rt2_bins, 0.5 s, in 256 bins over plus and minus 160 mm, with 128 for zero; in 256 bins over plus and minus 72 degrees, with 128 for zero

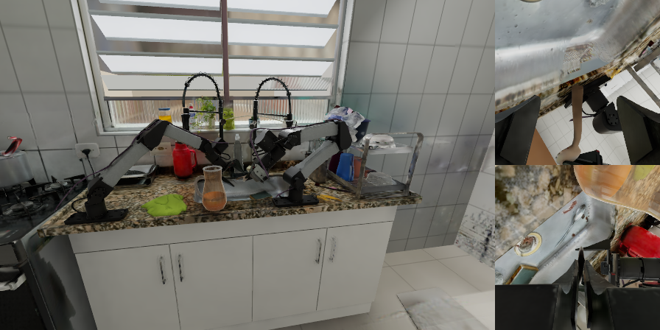R 44 -194 253, 16 67 -72, 17 71 69, 5. L 215 -166 186, -6 -67 -74, 46 -68 57, 86. Camera -793 -54 578, 94 -15 -30, -16 -99 0

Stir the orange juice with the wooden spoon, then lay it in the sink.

0 128 128 128 128 128 128 255 127 128 128 128 128 128 0
